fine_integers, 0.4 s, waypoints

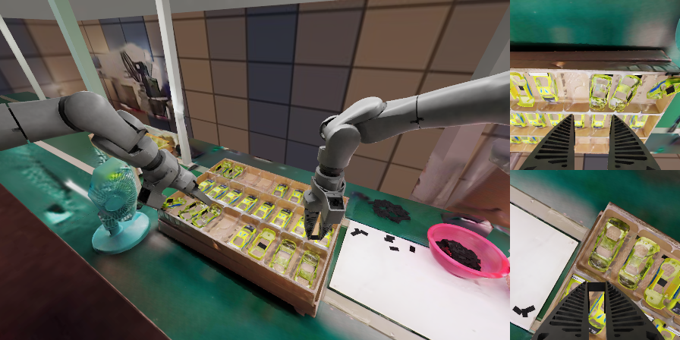R 478 -160 146, -1 2 -100, 3 100 2, 27. L 579 210 211, 43 -26 -87, 52 86 0, 64. Base. Camera 49 24 670, 84 0 -54, 0 -100 -1
47836,-16021,14634,-467,-31358,-258,2671,57855,21048,21051,7064,25332,-1901,6390,0,0,0

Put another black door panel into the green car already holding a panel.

49760,-4190,13737,-6590,-30618,-354,2499,57853,21048,21056,7076,25328,-1912,6477,0,0,0
